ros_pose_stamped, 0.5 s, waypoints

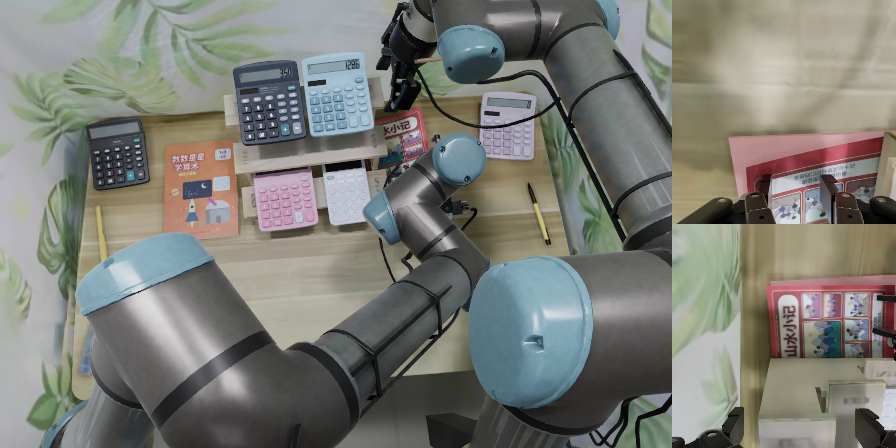R 696 -110 174, 0 26 -97, -100 -4 -1, 88. L 566 -174 28, 31 1 -95, -3 100 0, 43. Camera 192 27 922, 31 -3 -95, -9 -100 0
right_pose: {position: {x: 0.6955, y: -0.1102, z: 0.1736}, orientation: {x: -0.714, y: 0.688, z: 0.091, w: 0.093}}
right_gripper: {position: 0.0876}
left_pose: {position: {x: 0.5659, y: -0.1745, z: 0.0282}, orientation: {x: -0.016, y: 0.988, z: 0.003, w: 0.155}}
left_gripper: {position: 0.0432}

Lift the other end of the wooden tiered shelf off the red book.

right_pose: {position: {x: 0.6957, y: -0.1082, z: 0.1656}, orientation: {x: -0.715, y: 0.686, z: 0.095, w: 0.091}}
right_gripper: {position: 0.0835}
left_pose: {position: {x: 0.5781, y: -0.1736, z: 0.0202}, orientation: {x: -0.021, y: 0.988, z: 0.006, w: 0.155}}
left_gripper: {position: 0.0437}
